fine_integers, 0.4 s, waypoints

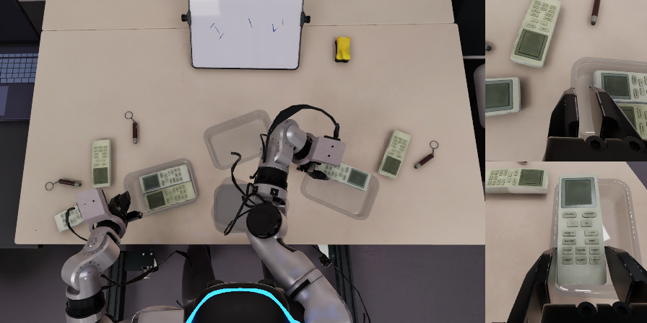R 295 -200 76, -29 -68 -67, -93 38 1, 43. L 243 280 70, 71 6 -71, 25 -95 18, 14. Camera 153 -13 846, 21 1 -98, -2 -100 -2
29511,-20001,7595,13326,-19701,5794,4313,24282,27984,7021,28037,4649,11773,1433

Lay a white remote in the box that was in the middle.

29451,-20221,6532,13827,-21190,4705,0,24274,27981,7015,28060,4640,11752,1442
